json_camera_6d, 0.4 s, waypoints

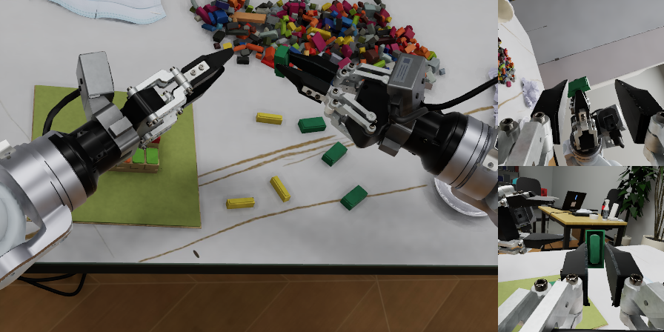R 41 -107 947, -89 -45 -1, 38 -77 52, 16. L -30 -102 913, 75 -55 36, 23 -29 -93, 43. Camera 854, 23 -58 -78
{"right": {"position": [0.041, -0.107, 0.947], "rotation": [0.246, -0.461, -0.853, 0.376, -0.765, 0.522], "gripper": 0.016}, "left": {"position": [-0.030, -0.102, 0.913], "rotation": [-0.614, -0.784, 0.087, 0.234, -0.286, -0.929], "gripper": 0.043}}

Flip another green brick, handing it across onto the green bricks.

{"right": {"position": [0.022, -0.110, 0.938], "rotation": [0.390, -0.344, -0.854, 0.365, -0.794, 0.486], "gripper": 0.000}, "left": {"position": [-0.010, -0.093, 0.922], "rotation": [-0.738, -0.632, 0.236, 0.118, -0.466, -0.877], "gripper": 0.045}}
